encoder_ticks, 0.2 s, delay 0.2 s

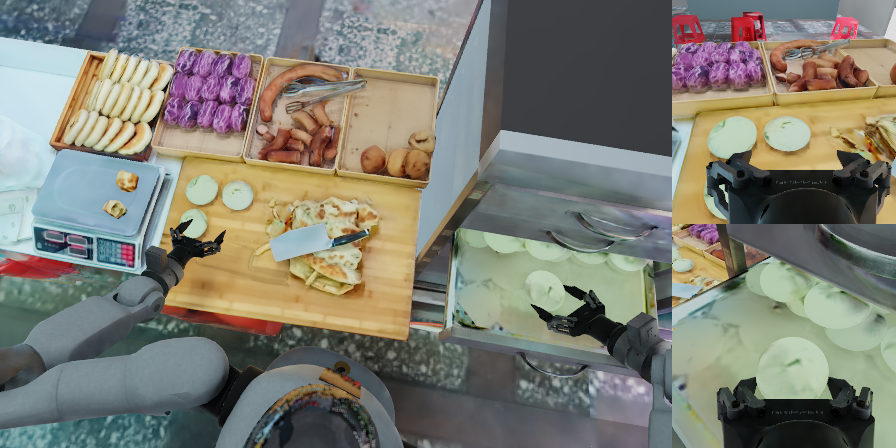R joints -148 1 109 100 52 -25 -57, 452 -354 288, 40 59 -70, 83 -56 1, 82. L joints -5 35 98 -122 -74 -16 -7, 307 500 141, 85 6 -53, 10 -99 4, 101. Camera 95 13 1254, 31 14 -94, 42 -91 0
363,2061,3283,3181,2639,1767,1401,82,1989,2451,3164,662,1201,1862,1973,101

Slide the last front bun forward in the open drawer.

362,2060,3283,3181,2639,1764,1399,102,2033,2460,3100,634,1219,1861,2046,102
